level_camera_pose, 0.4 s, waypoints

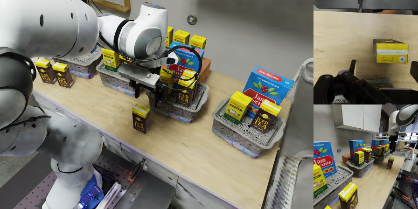R -22 611 580, -7 99 -13, -86 1 51, 85. Camera 790, 2 73 68, 100 -2 0
R494653395493599487414501551085

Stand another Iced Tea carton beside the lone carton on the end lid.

R488660397493599488414500551086
